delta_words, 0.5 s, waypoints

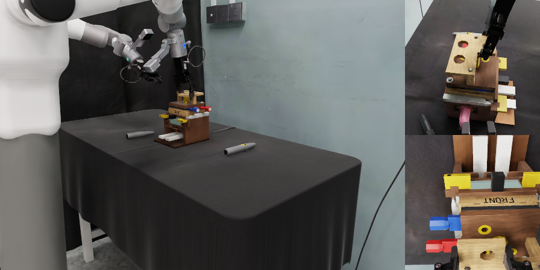R -61 169 1240, 16 98 15, -67 0 74, 50. L -186 142 1374, 65 55 -53, -62 -2 -78, 20. Camera 360, 0 26 97, 100 1 0

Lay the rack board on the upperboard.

R tipaway 0 open 15 L left 14 down 21 near 9 tipaway 9 cw 12 tipright 3 open 17
